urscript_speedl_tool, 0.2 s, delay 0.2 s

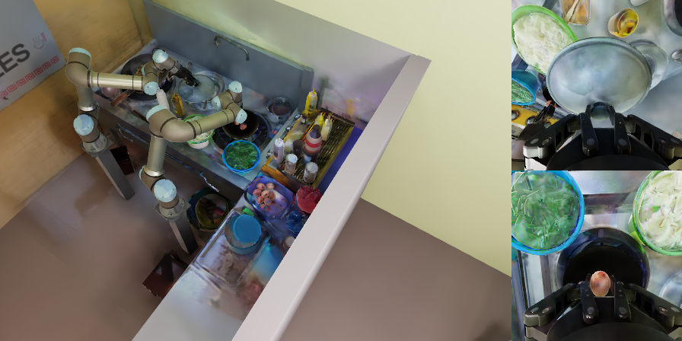R -119 1826 1508, 0 100 0, -81 0 59, 41. L -384 1663 1695, 54 82 17, -30 0 95, 41. Camera 1998, 0 85 53, 100 0 0

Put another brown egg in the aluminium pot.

speedl(in_tool([-0.002, 0.000, 0.194, 0.00, 0.00, 0.00]), a=5) # right
rq_move(138) # right
speedl(in_tool([0.000, 0.000, 0.000, 0.00, 0.00, 0.00]), a=5) # left
rq_move(253) # left
